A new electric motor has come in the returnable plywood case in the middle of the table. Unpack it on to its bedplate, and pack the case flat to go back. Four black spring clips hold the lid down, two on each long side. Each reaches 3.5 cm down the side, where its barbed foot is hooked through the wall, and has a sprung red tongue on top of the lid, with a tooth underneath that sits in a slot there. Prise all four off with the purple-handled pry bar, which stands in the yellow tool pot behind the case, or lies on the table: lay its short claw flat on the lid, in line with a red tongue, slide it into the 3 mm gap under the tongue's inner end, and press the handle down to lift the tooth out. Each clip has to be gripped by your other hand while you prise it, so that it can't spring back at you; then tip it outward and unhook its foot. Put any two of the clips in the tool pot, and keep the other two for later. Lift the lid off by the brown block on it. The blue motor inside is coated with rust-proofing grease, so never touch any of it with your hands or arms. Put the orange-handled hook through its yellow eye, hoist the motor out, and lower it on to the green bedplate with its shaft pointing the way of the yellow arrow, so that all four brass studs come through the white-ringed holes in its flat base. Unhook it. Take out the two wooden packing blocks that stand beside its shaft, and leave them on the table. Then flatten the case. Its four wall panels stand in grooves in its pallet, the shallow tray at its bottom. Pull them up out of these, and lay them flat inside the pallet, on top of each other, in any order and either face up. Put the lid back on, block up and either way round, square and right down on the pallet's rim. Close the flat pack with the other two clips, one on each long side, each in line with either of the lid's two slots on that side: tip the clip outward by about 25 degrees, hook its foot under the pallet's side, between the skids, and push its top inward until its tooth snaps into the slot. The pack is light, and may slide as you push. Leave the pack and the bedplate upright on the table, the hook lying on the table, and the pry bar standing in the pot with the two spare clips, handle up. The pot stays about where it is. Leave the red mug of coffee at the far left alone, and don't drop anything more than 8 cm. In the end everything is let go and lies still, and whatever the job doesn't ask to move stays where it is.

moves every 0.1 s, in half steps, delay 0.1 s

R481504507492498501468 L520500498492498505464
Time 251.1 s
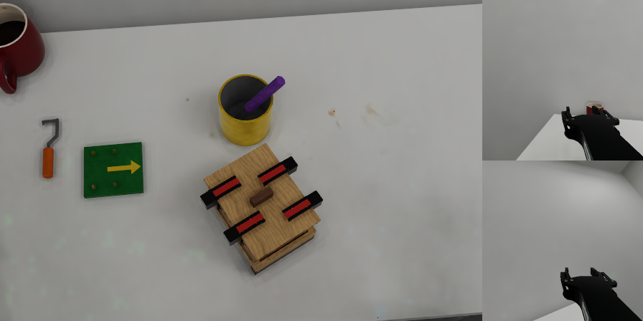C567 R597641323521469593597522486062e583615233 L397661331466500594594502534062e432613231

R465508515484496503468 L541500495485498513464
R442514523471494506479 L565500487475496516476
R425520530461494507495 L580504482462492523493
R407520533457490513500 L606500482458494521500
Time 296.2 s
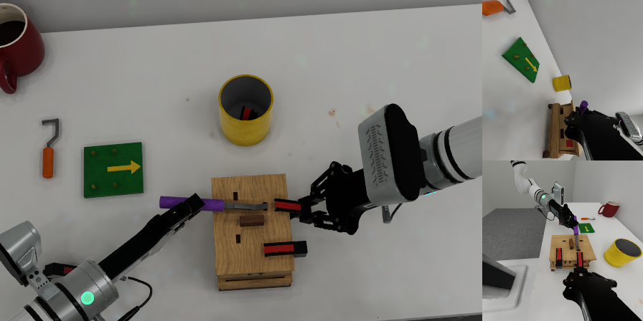C567 R517681314436577497496500600016e597589280 L484669314570519568526403501013e416603242

R528504498
R534500499
R536496499
R524496498
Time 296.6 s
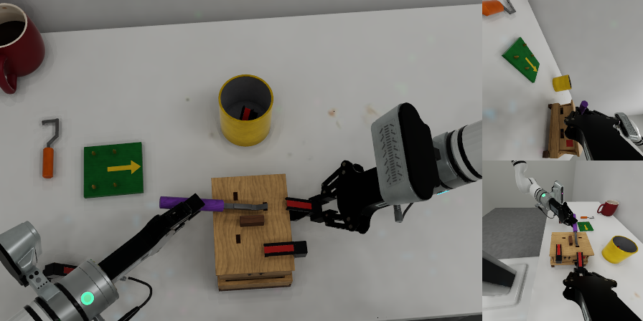C567 R522680315437578498497500600016e599589279 L484669314570519568526403501013e416603242

R510498497
R504500494
R504502494
R504502494
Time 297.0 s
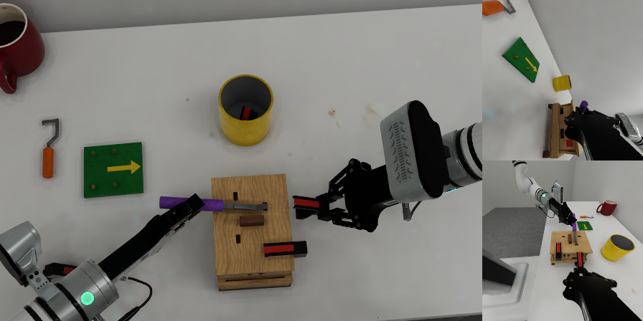C567 R523680315437578498497500600016e600588279 L484669314570519568526403501013e416603242

R506502496
R504502496
R504502498
hold
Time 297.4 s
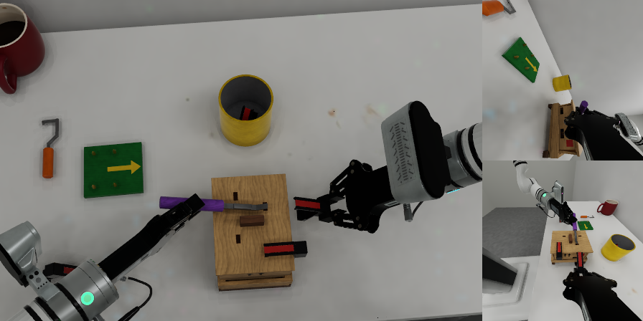C567 R523680314437578497496500600016e600588279 L484669314570519568526403501013e415603242

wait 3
R502480500 L496486500499500510490
R506462500 L494472500498498522490
R505432510502504498490 L488458501498496528490
R505414516506510496490 L486450503498494528490
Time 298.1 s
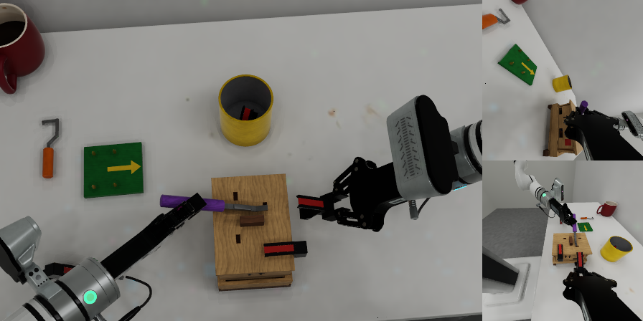C567 R524673314438578497498502600016e604583279 L484665313566530569540408501013e408598236

R489440541516528495490e539450495 L491452493496496528490
R486482555521542490490e513462507 L495458482494496528490
R477492534518526495490 L499476484495496514490
R473490532516520497490 L513486463493496509490
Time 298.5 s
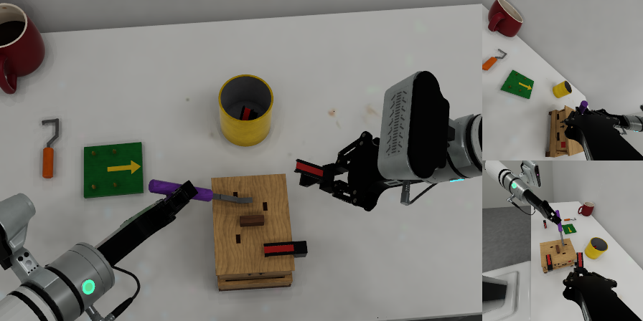C567 R521666321443580519521492597016e608576279 L483658312558543569557418503013e406597219

R473492536510524499490 L508488479499498510490
R458490545516530497490 L517480465495494508490e590534407
R465492533512524499490e478572478 L508486481499498510490e556518446
R454498544504534500490e444576494 L512480475503498516490
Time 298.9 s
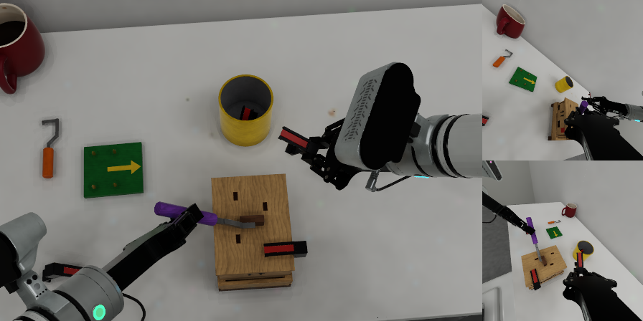C567 R517665329450579535539485591016e604580281 L484657306553550568565424505013e419603202

R444500572496556502490 L511482459502498526490
R421494582484550503490 L514496473501496516490
R416496577472542504490 L506518494502496506490
R435510561474530502490 L500514504e496502506
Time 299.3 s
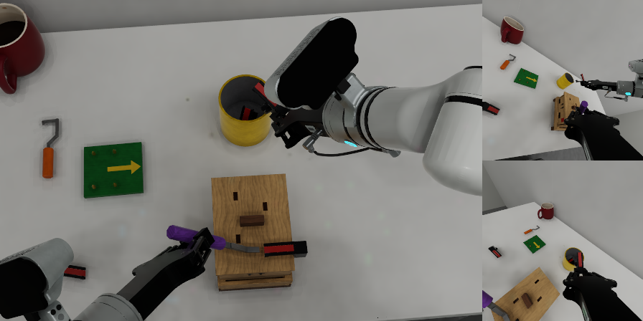C567 R507665348466583543572493569016e585590285 L487658298546557568575434505014e432605192

R449532532480516502490 L497496508e487500507
R475548512488506501490 L497490510
R484550501 L499490508
R491550493 L499490508
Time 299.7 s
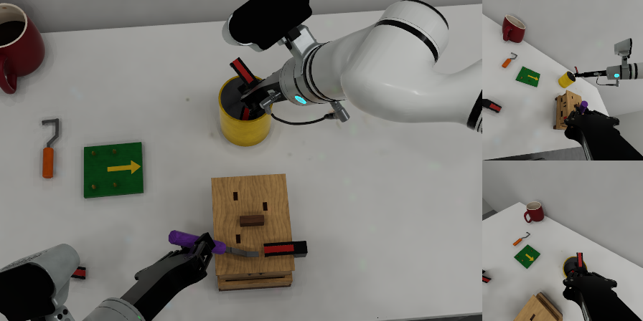C567 R501672353469587538576499564016e570588290 L487659298545557568575434505013e432605192

R492546495 L499490508
R494526496500500502514 L500492506
R494508496500500502508 L498496504
R494500498500500502505 L500498504
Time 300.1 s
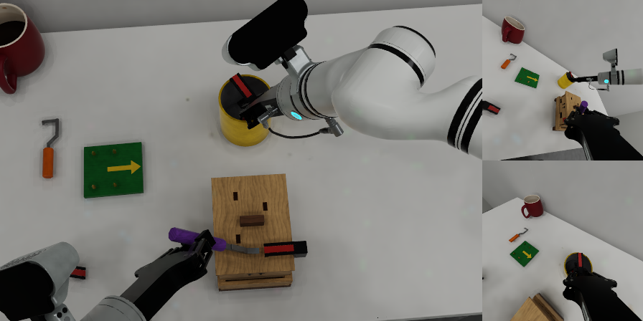C567 R501679352468587538576500565024e567591288 L487658299545556569575434505014e432605192

R496500498
R496500498
R496500498
R496500498
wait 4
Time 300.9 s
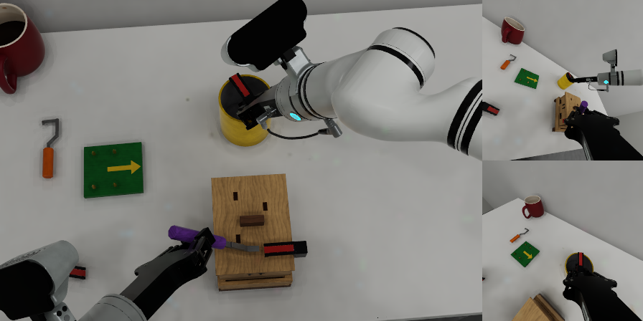C567 R501679352468587538576500565023e567591288 L487658300545556569575434505014e432605193

R500478500
R500456500
R509432491500492496506
R518422475500482494506
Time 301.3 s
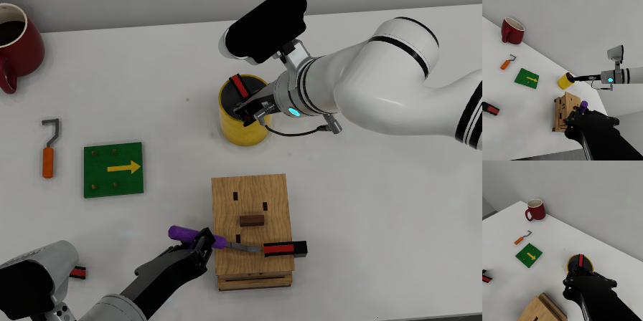C567 R500671349467587536575501566024e572589289 L487658300545556569575434505014e432605193

R531452438499464490500
R548490408497450486500
R553508392493446485500
R551504396495446488500
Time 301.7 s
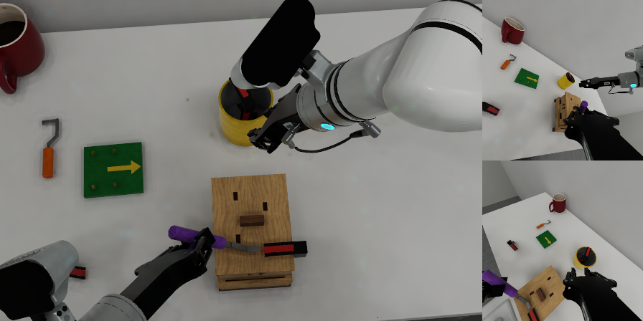C567 R505666334464590525553498585028e582585290 L487658300545556569575434505014e432605193

R549502396495444492500
R549504394494444494500
R548506398494448496500e548498478
R546510399496448496500e540502477
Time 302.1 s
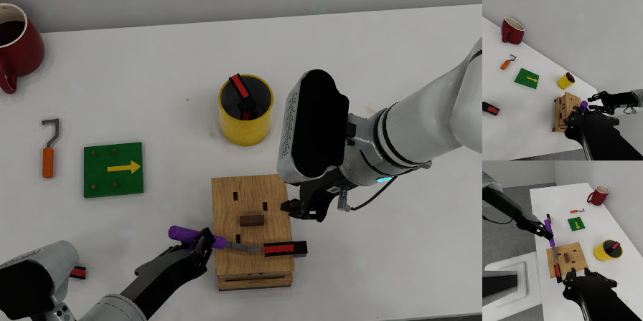C567 R513666312462592506512499599028e593583287 L487658300545556569575434505014e432605193

R529526438496468498500
R516542473498488498500
R504528494
R502510496
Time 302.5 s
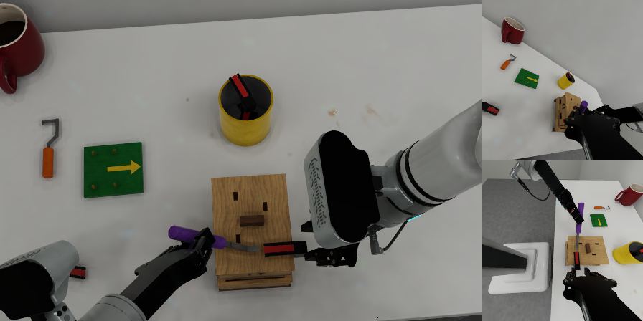C567 R518672300463593496492501600028e597584283 L487658300545556569575434505014e432605193

R502502504
R502502504
hold
hold
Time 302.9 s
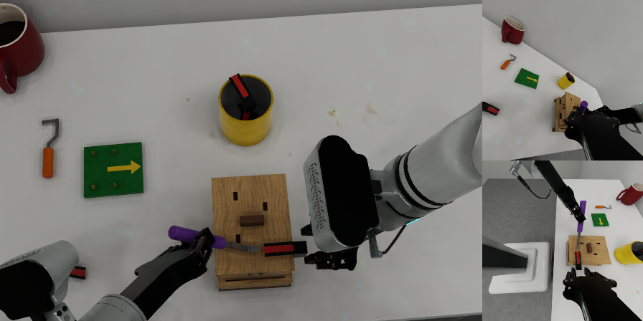C567 R518672300463593497492501600028e596585283 L487658300545556569575434505014e432605193

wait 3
R496510500 L500502498
R492520499 L502506498498498498490
R488526497 L504508498
R488526497 L506508496
R492516497500500500479 L504504498
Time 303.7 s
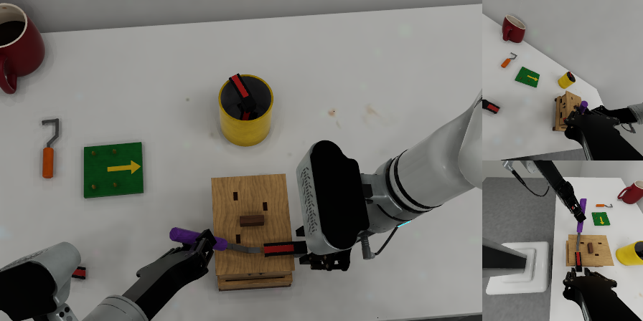C567 R516676301463593497492500600028e595587283 L487659299545556569574433506014e432605193

R498506498500500500479
R500502498500502500487
R502500498500502500492
R502500498500500500492
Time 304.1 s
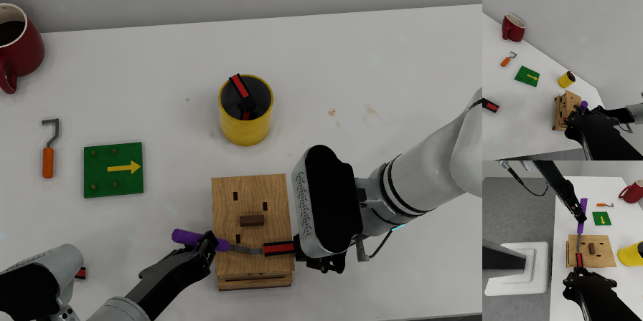C567 R516677301463593497492500600016e594588283 L487660299545556569574433506014e433605193

R502500498500500500492
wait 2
L504500500
L508500501500500498490
L510502499e494500504
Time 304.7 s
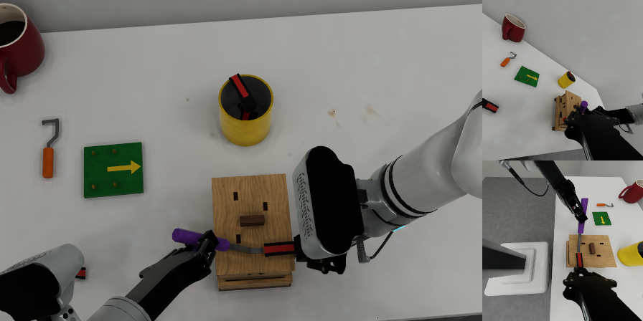C567 R516677300463593497492500600016e594588283 L488660299546556569574433506014e432605193

L510502501500500496490
L500506500503502490490
L492510499502500480490
L488512497502500476490
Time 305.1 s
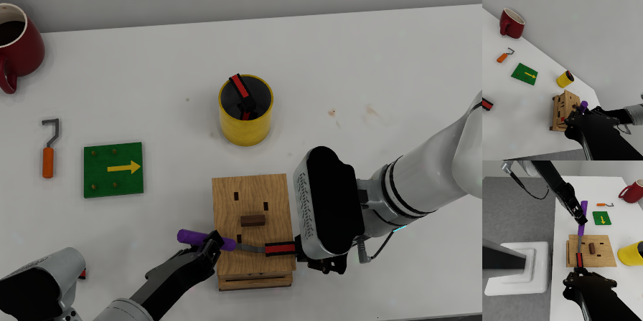C567 R516677300464593497492500600016e594588283 L489661299550551570568427506014e425603197

L488512499502502476490
L488514499502502476490
L488514501502502478490
L490512503504504478490
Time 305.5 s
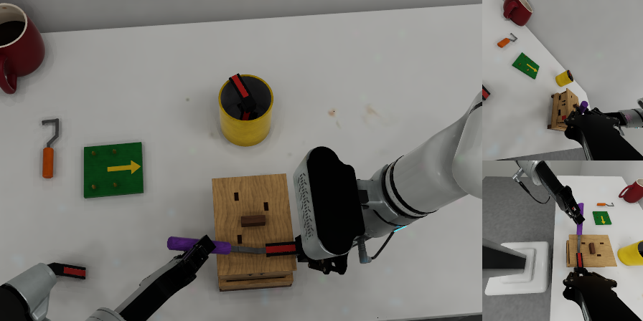C567 R516677300464593497492500600016e594588283 L487664299558540571552415506013e410599211

L492512503504504478490
L494514504506504478490
L494514504506502478490
L496512504506502478490e528526528
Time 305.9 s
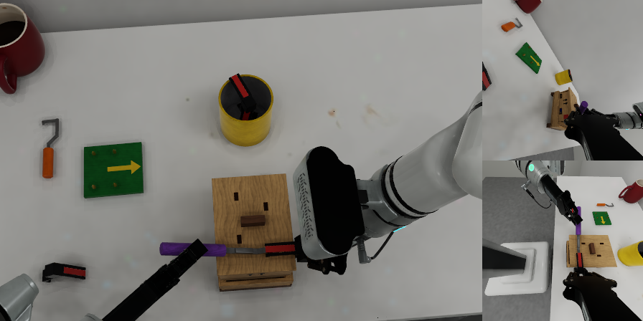C567 R516677300463593497492500600016e594588283 L485667299565528571536407504013e407599224

L496514504504500478490
L498508504503500486490
L498504504502500494490
hold
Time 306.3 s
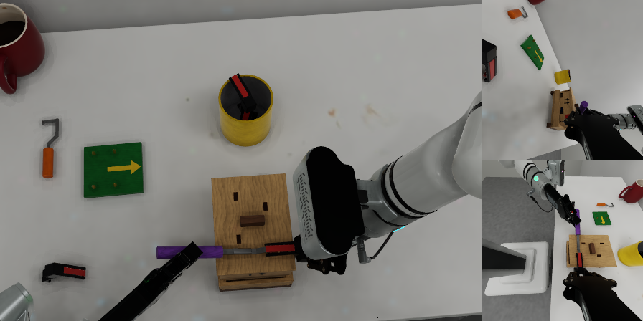C567 R516677300463593497492500600016e594588283 L484669299567520571526404503013e412603227

hold
hold
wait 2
R502504500499500512490
R504508500498500524490
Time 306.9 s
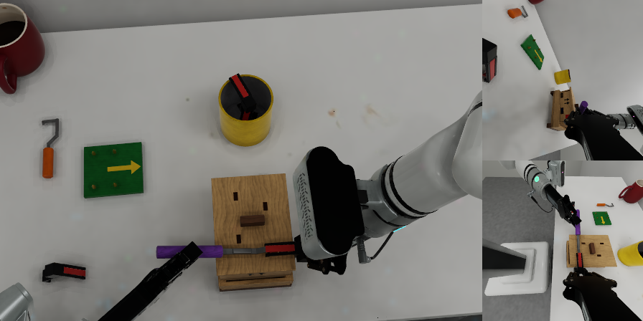C567 R516677300462593497492500600016e595588282 L484669299568520571526403502014e413604227

R506508498496504528490
R508506499496504528490
R508508499496504530490
R506512498495504532490
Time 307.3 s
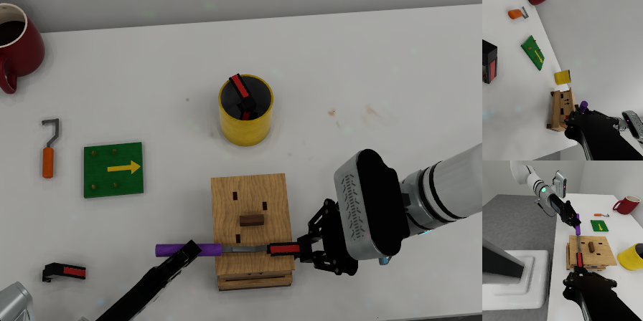C567 R517679301443582496490498599016e602593272 L484669299567520571526403502014e413604228

R504512498493506532490
R506512498492506529490
R506510498495504518490
R504508498496504506490
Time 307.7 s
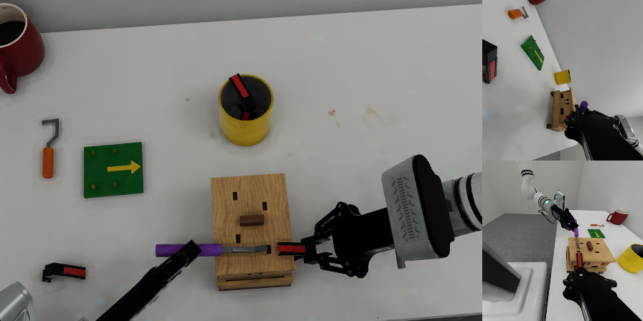C567 R518680300428569495492499600016e602599265 L484669299567520571526403502014e413604228

R510506499
R514504501
R520504502
R524502502
